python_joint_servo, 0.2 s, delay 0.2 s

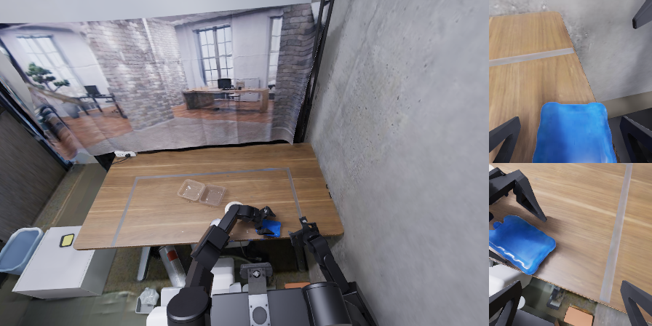R joints 4 36 3 -128 -35 -5 66, 364 -253 121, 73 23 -64, 33 -94 5, 98. L joints 46 0 -43 53 30 -70 -29, 429 -143 55, -21 -85 -48, -97 23 0, 99. Camera -73 42 1156, 65 -4 -75, -7 -100 -1
right.servo_j([0.068, 0.629, 0.044, -2.242, -0.607, -0.079, 1.143])
right.gripper.move(0.098)
left.servo_j([0.795, 0.001, -0.747, 0.932, 0.516, -1.230, -0.508])
left.gripper.move(0.099)

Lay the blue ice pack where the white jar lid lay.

right.servo_j([0.069, 0.629, 0.043, -2.243, -0.606, -0.079, 1.143])
right.gripper.move(0.100)
left.servo_j([0.798, 0.001, -0.754, 0.938, 0.525, -1.229, -0.560])
left.gripper.move(0.100)
